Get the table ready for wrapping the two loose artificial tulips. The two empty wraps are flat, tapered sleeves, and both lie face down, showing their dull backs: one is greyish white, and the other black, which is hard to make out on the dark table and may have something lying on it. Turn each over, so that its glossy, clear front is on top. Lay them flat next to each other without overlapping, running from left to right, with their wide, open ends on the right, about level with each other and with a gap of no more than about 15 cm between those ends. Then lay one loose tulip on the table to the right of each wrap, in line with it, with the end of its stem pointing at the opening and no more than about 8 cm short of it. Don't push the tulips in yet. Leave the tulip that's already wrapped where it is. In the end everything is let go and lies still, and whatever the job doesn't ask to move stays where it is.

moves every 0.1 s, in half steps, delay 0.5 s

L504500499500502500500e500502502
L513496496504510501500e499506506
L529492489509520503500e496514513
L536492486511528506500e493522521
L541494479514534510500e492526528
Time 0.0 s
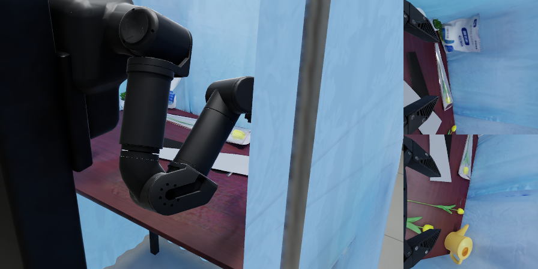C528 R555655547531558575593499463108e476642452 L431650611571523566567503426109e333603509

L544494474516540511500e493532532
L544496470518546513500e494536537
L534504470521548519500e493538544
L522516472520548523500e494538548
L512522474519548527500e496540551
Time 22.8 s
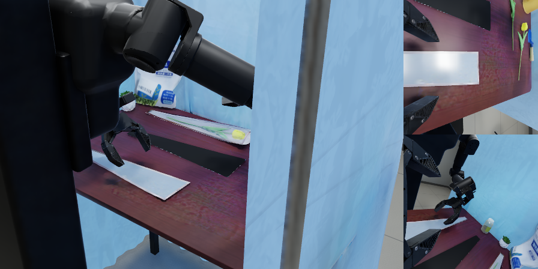C528 R503647584406526520532583545108e542611496 L452700570551576460439500421109e348641548

L497496507
L497500507
L497500507
L497500507
L497500507
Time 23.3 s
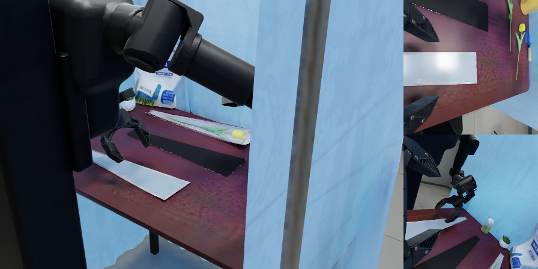C528 R503647584406526520532583545108e542611496 L452697570551576461439500421109e348641548

L497500507
L496500503
hold
hold
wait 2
L510500512
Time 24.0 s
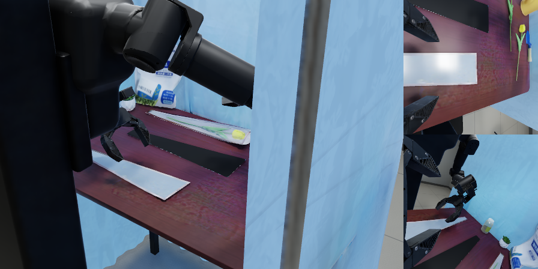C528 R503647584406526520532583545108e542611496 L452697571551577461439500420109e349641548

L520502523500498502500
L537504538503498504500
L550504544503498506500
L545502539
L547500539502500502500
L548504545503500506500
L550502544505500503500e544512559
L550502544505500503500e543506562
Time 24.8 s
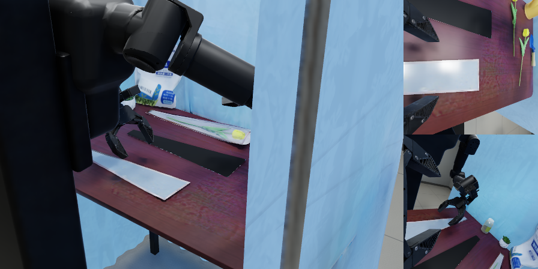C528 R503647584406526520532583545108e542611496 L456698577550579463441500419109e353643552

L549504549505500505500
L548502545503500506500
L550504544503500506500
L553506548503500506500e553494560
L548504543503500504500e544490557
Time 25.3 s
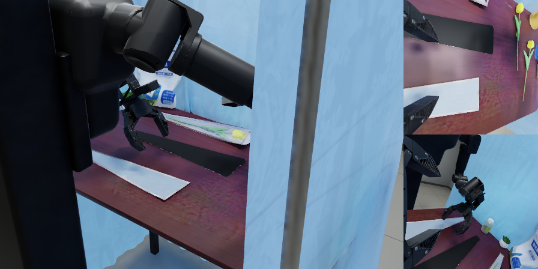C528 R503647584406526520532583545108e542611496 L466698589547582467442500418109e365648563

L539514536505500503495
L535522525503500504495
L531522515501500504500
L524514510
L514518502e507492519
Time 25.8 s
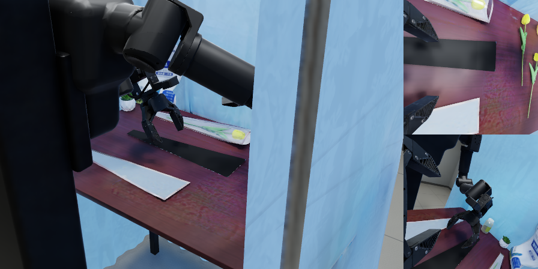C528 R503647584406526520532583545108e542611496 L479699603544585470444500417109e378648576

L509520494e499494518
L501522496
L503520495
L505518495
L507516493
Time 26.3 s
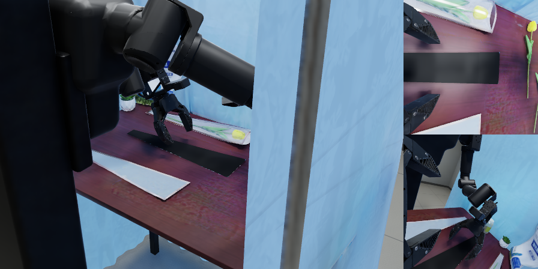C528 R503647584406526520532583545108e542611496 L484704608542586472445500417104e385647582

L509516490
L507512491e500494512
L505506491e498494512
hold
L501500496
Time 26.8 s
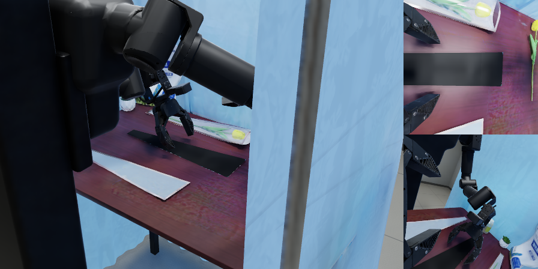C528 R503647584406526520532583545108e542611496 L485708609542586472445500417104e385646584

L501500496
L501500496
hold
hold
hold
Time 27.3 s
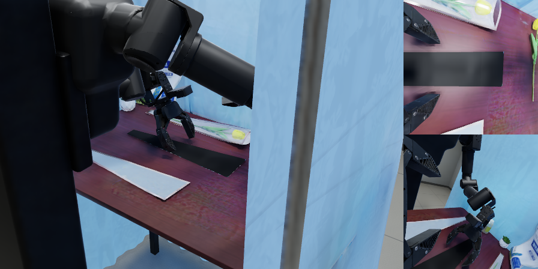C528 R503647584406526520532583545108e542611496 L485710608542586472445500417104e385646585

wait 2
L502506500
L502510500
L502510498500500500466
L502506498500500500466
L502504498500500500471
L502504498500500500487
L501504496500500500493
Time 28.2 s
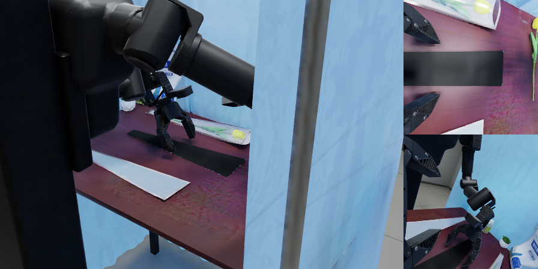C528 R503647584406526520532583545108e542611496 L486710608542586472444500417104e385646585

L499504496500500500493
L500504498500500502493
L498504498
L498504498
L498504498
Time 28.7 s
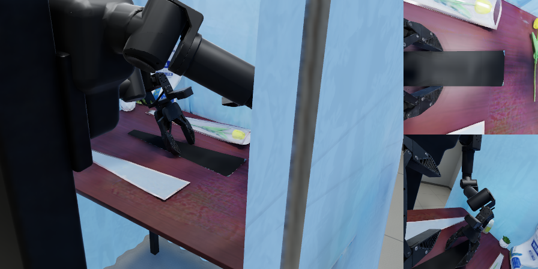C528 R503647584406526520532583545108e542611496 L486711608542586472444500417078e385646585

L498504498
L498504498
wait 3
R506500499504500497500 L498492498
R510498500507500493500 L498480498
R520498501516500485500 L500452500
R528498499525500480500 L503430504
R536498498527500477500 L507418507
R536498498525498478500 L507416507
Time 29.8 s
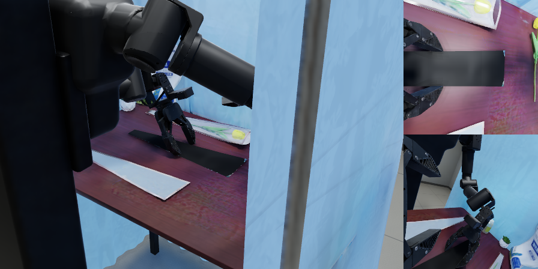C528 R503647584406526520533583545108e542611495 L486711608542587472444500417078e385646585

R522498498516498485500 L507442507
R520498499518500485500 L507442505
R528498499523500480500 L503430504e498482535
R524498496516500485500 L507440507e496482535
R522500498518500485500 L503446508505502493490
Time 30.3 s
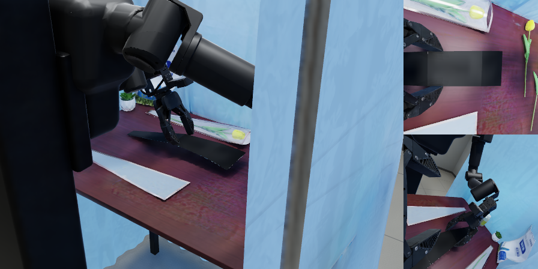C528 R510646584411538526545566560108e544608489 L485697607540587471445498417078e385644588

R530500499525498480500 L503440504504502489490
R538498498526498475500 L503438506510502478490
R536498498526500475500 L502450510515502471490
R534496498528500475500 L495462507515504467490e434506470
R536500496526498475500e492502463 L495464509516504465490
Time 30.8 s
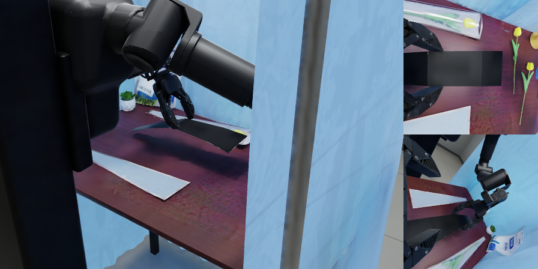C528 R516645584416544532553550569108e545607483 L486686607541587472444500417078e384642592

R536500496526498475500e490504467 L492468512516502465490
R534498498527500477500 L493468507516502465490
R522500496516500487500 L491468510516502465490
R505502495 L493468507516504465490
L491470510517502467490
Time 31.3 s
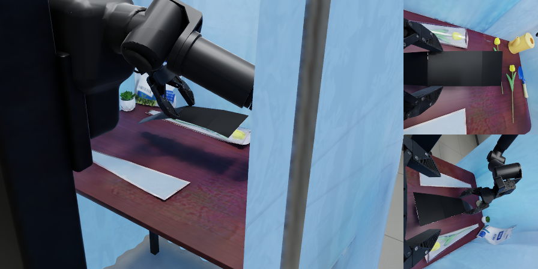C528 R526644585428553544560515579108e544604473 L487674608561577480444524421078e373643587

L490472512517502467490
L489472510519502466490
L490476512519502468490
L491480506522504472490
L489482506526504475490
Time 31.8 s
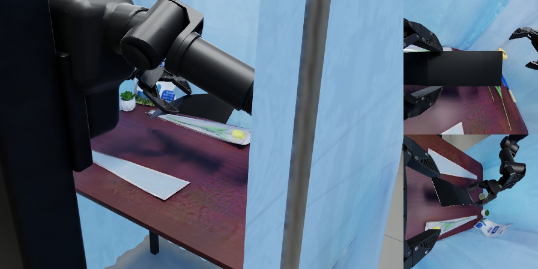C528 R530644585433554551560500580108e543604469 L487666608582555487454552428078e358642578

L488484502529504479490
L488486500531502481490
R492502499495500505500 L489486496533502480490
R484504501491502510500 L489486496533504480490
R462506504487502518500 L489486498533504480490
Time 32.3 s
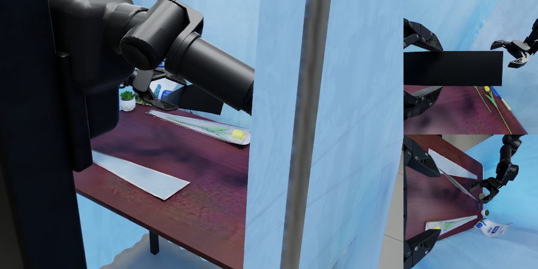C528 R530644584433554551560500580108e543605469 L486661608594534491468573440078e351640573

R448508503482502523500 L488486498533504480490
R440510502478502528500 L489486496533504480490
R438510504476504528500 L489486498533504480490e502504489
R436510505477504530500 L489484498533502480490e502504489
R438508504477502530500 L490482500533502480490
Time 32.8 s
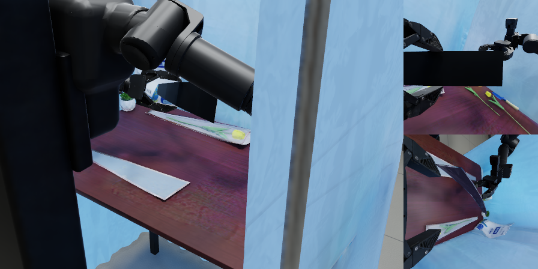C528 R528645584430553548561509579108e543606470 L484657605599515495484593468078e347639572

R440512502476504528500 L491482495533504480490
R440510504476504528500 L491484497533502480490
R438510502477502530500e484536527 L492484499535502478490
R438512504475504531500e481538530 L491482497533502478490
R440510504475506531500 L493484495533504480490
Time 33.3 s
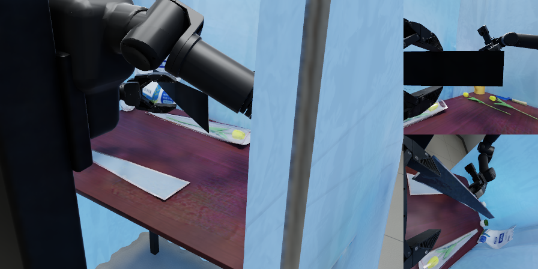C528 R514647584420544542558538572108e542609475 L482655602600500493500600494078e347639570

R442510504477504530500 L494482491533504480490
R442512504477504530500 L495482493533504480490
R442514504477504530500 L494482491533504478490
R452510506487502516500 L499488496518502487490
R463508510495500505500 L502494502
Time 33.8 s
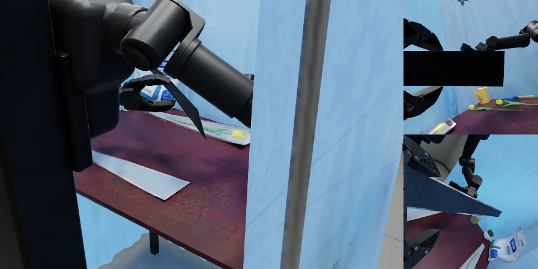C528 R498650585411528536545569556108e538617481 L479652599598483486520594527078e347639570

R464502514 L503492504
R464504514 L503492504
R465502510 L503492504
R479502506 L502492502
R483500505 L500494502
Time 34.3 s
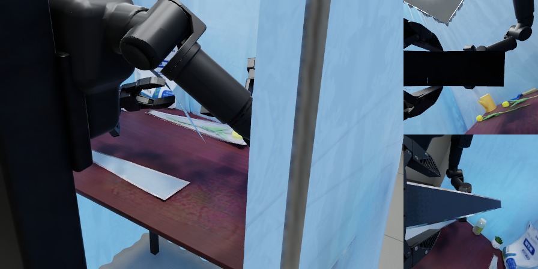C528 R486653586408518535533583544108e534624486 L477650597595475480532584544078e348640570

R483502505 L500494502
R481502505e485516505
R482502503e487514504
R483498505
R485500505
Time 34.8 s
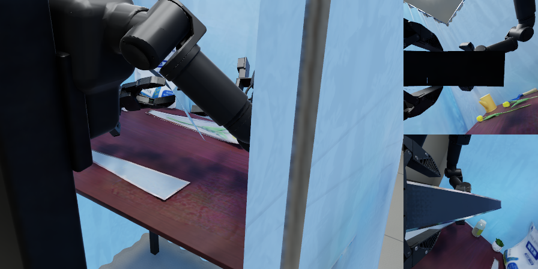C528 R480654589408517535533584544108e531627488 L477650597594474480532584544078e348640570

R487500504
R490500502500500500471
R492500501500500500471
R494498501500500502475
R496500503500500500488
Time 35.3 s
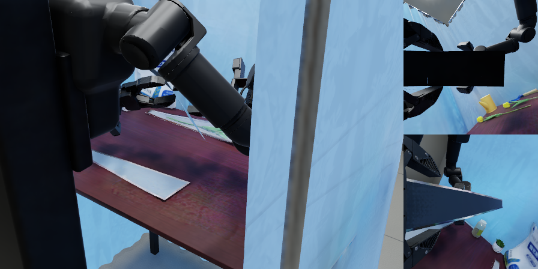C528 R477655590408517535533584544108e530629489 L478649597594474480532584544078e348640570

R496500501500500500490
R496500501500500500490
R496500501500500500490
hold
hold
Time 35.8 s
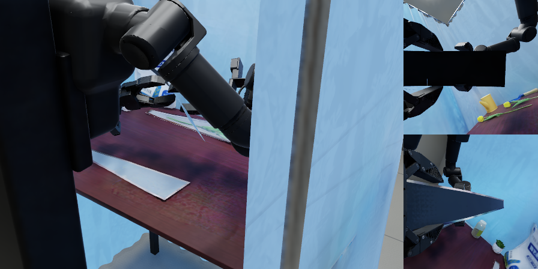C528 R475655590408517535533584544090e529629489 L477649598595474480532584544078e348640570

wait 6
L500502498500500500532
L500502498500500500532
L484508501500500500526
L468512505500500500511
R500504502503498495490 L448524507499498504500
R499508504505496491490 L435530509495496505500
R498504502503498493490 L454522506496496503500
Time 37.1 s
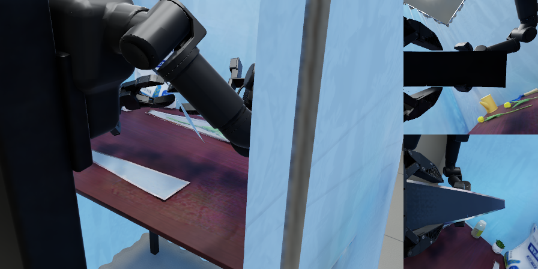C528 R475655590408517535533584544090e529630489 L477649598594474480533584544090e348639570

R499510506506496487490 L479526481489492506500
R498520511510494476490 L488534455481490509500
R497512507509494480490 L491528457483494507500
R497510507509496482490 L500524453483494507500
R499518508511496480490 L511526443481492507500
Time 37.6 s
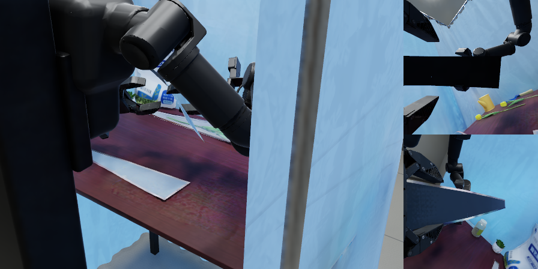C528 R474656591408520534535581546090e529629490 L467653597594474480532585542109e342636567

R495518509510494478490 L512530429475492508500
R499512506506496487490 L507518456485494507500
R499510506508496487490 L507518456485494505500
R499516508509494480490 L511524447481492507500
R495518509510492476490 L512532429475492510500
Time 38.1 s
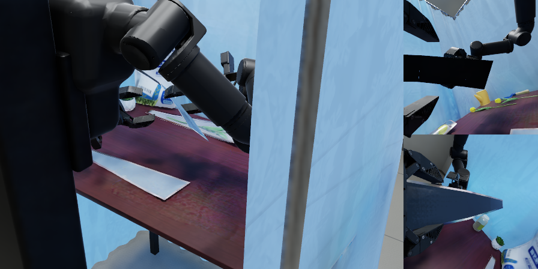C528 R473660593412533533546570554090e530628491 L467659586597478490524592531109e339634557

R499510506506496487490 L507518456485494507500
R497514509509496482490 L505522457481494509500
R498524514513492471490 L506530450474490514500
R492526513517490467490 L499530458469492519500
R492526515516490465490 L491522485469494523500
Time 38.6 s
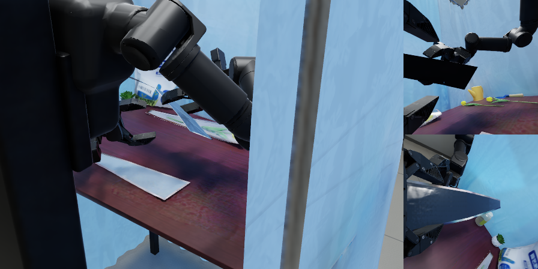C528 R473664595416543532553559561090e531627493 L469664574599483499517597519109e339634546

R490526514515490467490 L484518511472496525500
R492526515515490467490 L479518522474496525500
R492534512515490469490 L478518526476498526500
R492542512513490471490 L478516524474498527500
R493560505509492480490e486516500 L480514524478498524500
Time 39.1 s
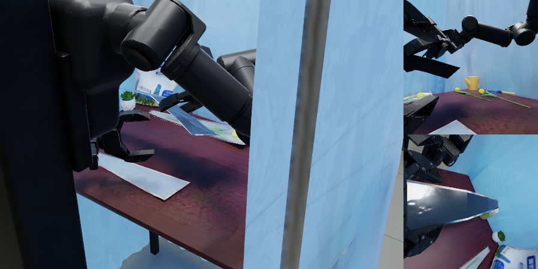C528 R472669598426558533561539569090e532626495 L470671564600496507504600498109e338630536

R494568501506496487490e481522493 L481514519481498521500
R495570495503498491490 L485512519485498517500
R497568496503498491490 L485512519485496517500
R502574498503498493490 L485514519483496517500
R499580494501498494490 L485512519483498517500
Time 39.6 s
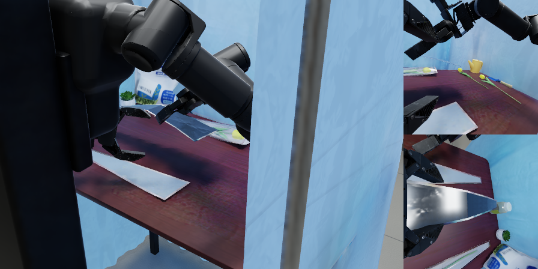C528 R471680602442572537562509578090e531626498 L466675568597523506480593471109e333626536

R501552494 L490508516492498512500
R499548496499500496490 L489508520490498514500
R502560502503498493490 L483516521479498522500
R501552494 L488508522486498514500
R499534496 L488506522487498516500
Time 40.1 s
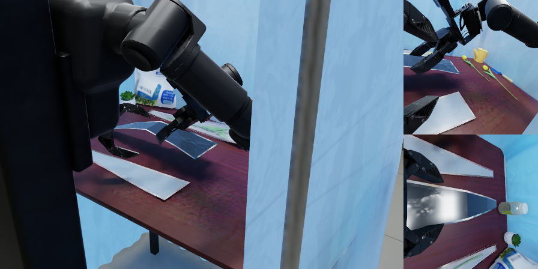C528 R470695602446575539561503579090e528630497 L463678571593537503468584456109e332625537

R502528502 L482516523478496524500
R502524498500500500518 L483512531476496524500
R502514498500502500519 L483512529476496524500
R504504501500502498515 L485510531476496524500
R502502500500500498507 L485510529476496524500
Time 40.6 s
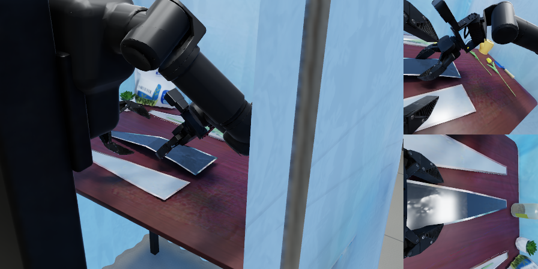C528 R470707601448576538560500580090e525632497 L460681574587550497457572445109e332626539

R502494502 L485510531476496524500
R502488502 L485510531476496524500
R504474501 L487510531476496524500
R504464501e503498493 L488512524475496522500
R505468503e501500496 L496508515484498515500
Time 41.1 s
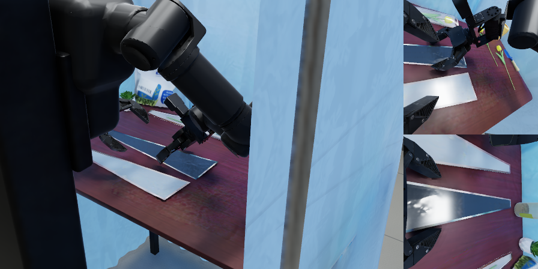C528 R470711601449576539560500580107e524633497 L455685578573567484444545430109e336631544

R504474501 L498506511489498510500
R504478497 L495508507489498508500
R504478501 L495508505491498508500
R504480501 L495506505493500507500
R506484501 L496504503493500507500
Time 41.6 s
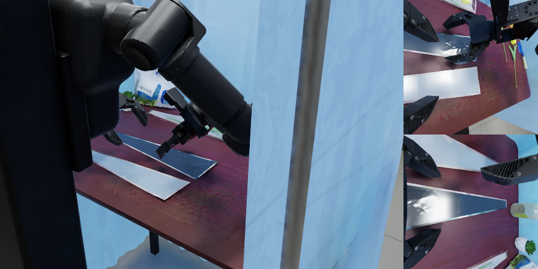C528 R470705602449576539560499580108e525632497 L451688584558576470440515422109e344638552

R506486501 L496506503493500505500
R506486501 L496506503495500505500
R504486501 L494506503495500507500
R504488501 L494506503495500505500
R504494499 L496506503
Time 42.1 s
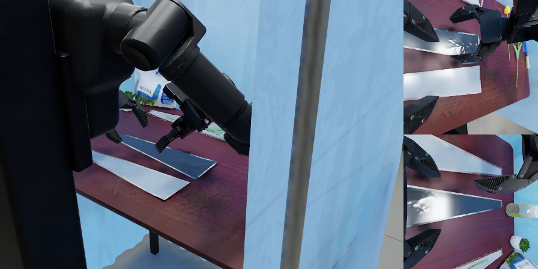C528 R470701601448576539560500580108e526632496 L450689585553577465439506421109e347640556

R506496499 L496504501e494496511
R506498499 Le493496509
R504500501
R504500501
R504500501
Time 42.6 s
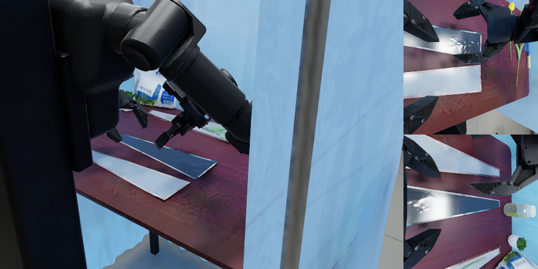C528 R470698602448576539560500580108e526631496 L450689586551577462439501420109e348641559

hold
hold
hold
hold
R510500486500496498500
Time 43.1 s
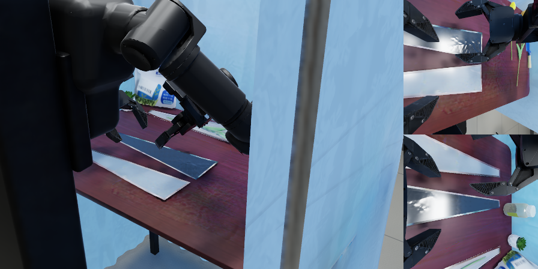C528 R470698602449577539560500580108e527630495 L449689586550577462439500420109e348641560

R518500475500490498500
R533500456501482494492
R541500444501476492492
R538502451501480492494
R538502451501482492491
R539502443501478492493
R545502442500478490494
R543502442500476490491
R543500440501476492493
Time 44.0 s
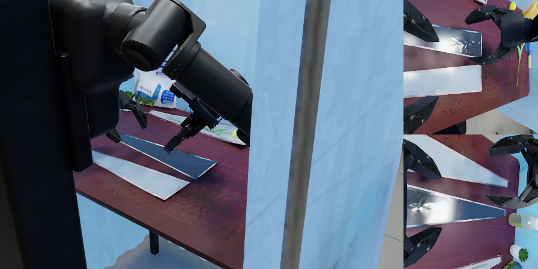C528 R477697593447578532549498587102e532625491 L449689586550577462439500420109e348641560

R545502442499478492495
R547504441498478490492e509478466
R545502442500476490493e507480466
R543502442501478492495
R545504442501480492492
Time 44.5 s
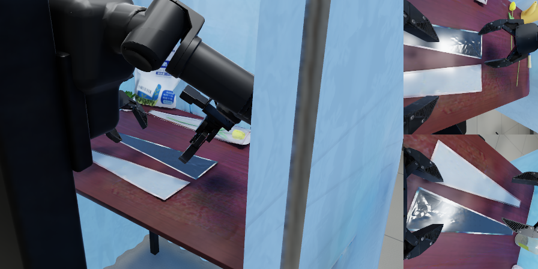C528 R487697578447582521528493596090e539617482 L449689586550577462439500420109e348641560

R547504439501478492493
R545502442499478492494
R545502442498478490491
R547502439500476490493
R545502442499478492495
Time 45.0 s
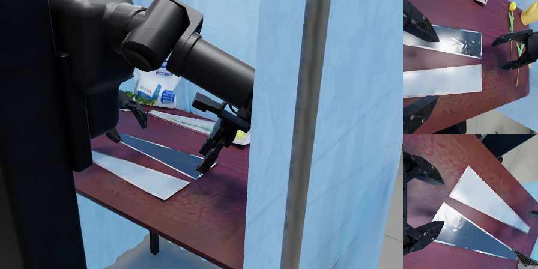C528 R497697565450586512509492599082e541611475 L449689586550577462439500420109e348641560

R545502442499478492492
R545502440501476492493
R545502440501478492495
R545502442499478492491
R547502439499478492493
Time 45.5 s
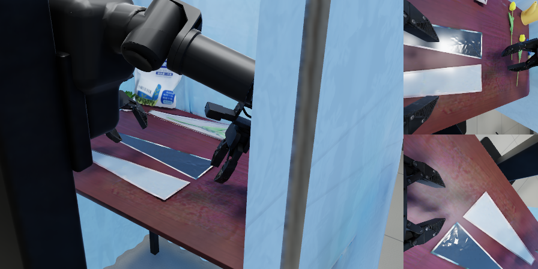C528 R509697548455589501486492599070e543604469 L449689586550577462439500420109e348641560

R545502442501478492494
R545500442501478492492
R543500440499478492493
R543500442499478492495e497490482
R541500444501478492492
